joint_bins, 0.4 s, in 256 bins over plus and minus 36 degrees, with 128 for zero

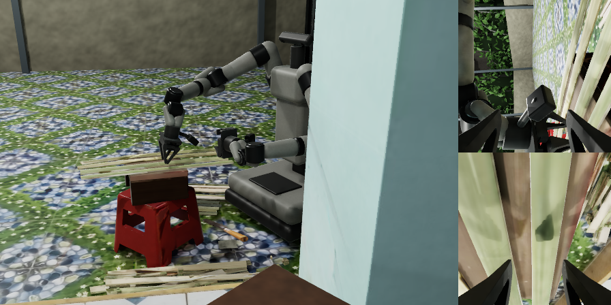R joints -62 9 -43 -56 -56 -47 -73, 594 -38 411, 25 -7 -97, 21 98 -1, 42. L joints -26 41 -18 -89 -48 -80 0, 437 82 494, -1 -99 -11, 3 11 -99, 56. Camera 1286 1455 1032, -52 -78 -34, -84 55 0

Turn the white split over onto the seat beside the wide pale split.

108 178 98 108 137 121 182 119 128 128 128 128 128 128 128 158
